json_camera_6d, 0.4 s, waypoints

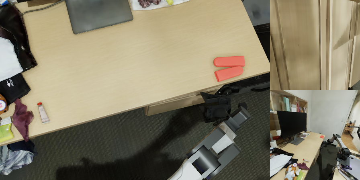R 290 48 1197, -13 -60 79, 10 79 61, 74. Camera 999, 0 -28 -96
{"arm": {"position": [0.290, 0.048, 1.197], "rotation": [0.987, -0.155, 0.041, 0.099, 0.786, 0.611], "gripper": 0.074}}

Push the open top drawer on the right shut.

{"arm": {"position": [0.289, 0.054, 1.196], "rotation": [0.988, -0.145, 0.055, 0.083, 0.796, 0.600], "gripper": 0.074}}
